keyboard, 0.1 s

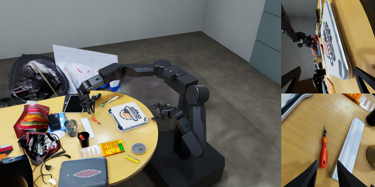R -364 1205 1516, 37 74 -56, -63 -24 -74, 35. L 78 1197 1497, -91 28 32, 26 96 -9, 98. Base. Camera 1272, 0 56 83, 100 0 0

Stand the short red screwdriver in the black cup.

L> z2
